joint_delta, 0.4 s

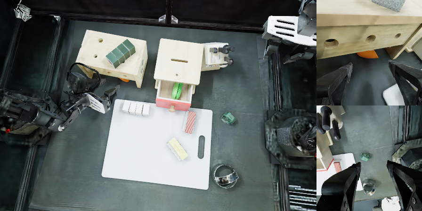R joints -46 -20 16 1 94 54, 172 -290 249, -1 -1 -100, -16 -99 1, 41. L joints -9 10 68 -70 -65 -6, 136 185 46, 76 -53 -38, -45 -85 28, 60. Camera -104 -3 728, 25 2 -97, 8 -100 0

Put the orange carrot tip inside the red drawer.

R500500500500500500501 L487562469461455492501
